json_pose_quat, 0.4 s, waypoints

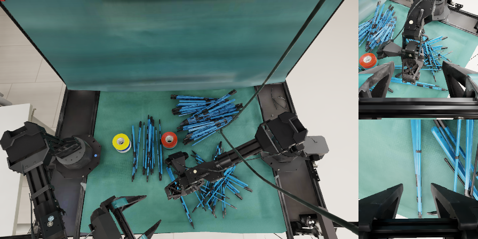R -177 5 69, -9 16 -98, 35 -92 -18, 35. L -258 96 365, 49 -76 -43, -84 -54 1, 70. Camera -287 19 980, 43 -2 -90, -4 -100 0
{"right": {"position": [-0.177, 0.005, 0.069], "rotation": [0.087, -0.979, -0.179, 0.032], "gripper": 0.035}, "left": {"position": [-0.258, 0.096, 0.365], "rotation": [0.258, 0.746, -0.401, 0.465], "gripper": 0.070}}

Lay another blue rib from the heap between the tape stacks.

{"right": {"position": [-0.183, 0.009, 0.035], "rotation": [0.080, -0.980, -0.179, 0.032], "gripper": 0.034}, "left": {"position": [-0.259, 0.095, 0.365]}}
